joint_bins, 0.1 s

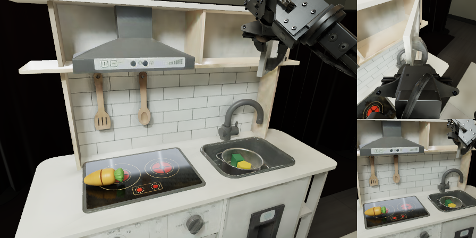R joints 28 -22 -15 -60 97 54, 223 -36 324, 58 -66 -48, -77 -64 -4, 23. Camera -107 292 351, 85 -38 -38, -40 -92 3

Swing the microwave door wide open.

124 140 115 125 135 132 0
